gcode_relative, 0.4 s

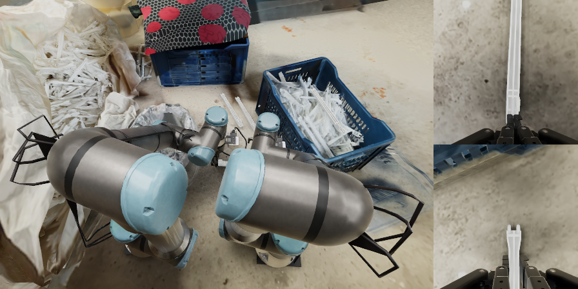R 320 -177 23, 0 -2 -100, -100 0 0, 16. L 321 7 37, 0 3 -100, -100 -3 0, 3. Camera -156 -32 953, 52 3 -85, 7 -100 0

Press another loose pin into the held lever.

T1 G91 G1 X0.0 Y0.0 Z0.0 A0.0 B0.0 C0.0 S0.3
T2 G91 G1 X-0.1 Y0.1 Z1.2 A0.0 B0.0 C0.0 S16.8
